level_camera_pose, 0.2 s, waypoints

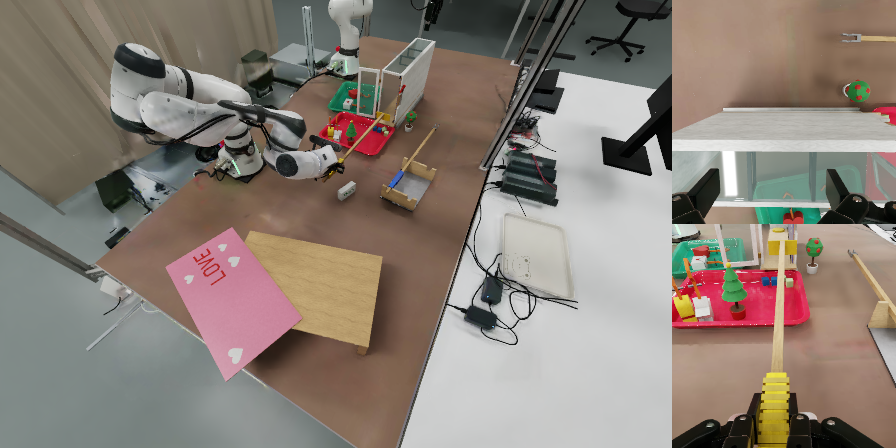R -8 741 838, 43 60 67, 85 -2 -52, 24. L 415 462 1426, 0 100 1, -52 1 -85, 87. Camera 864, -2 81 59, 100 2 0
R498685459543560567585498448024 L604615607500600501448501415087

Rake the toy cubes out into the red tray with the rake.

R496686460541562568586500448000 L604615607500600501448501415088
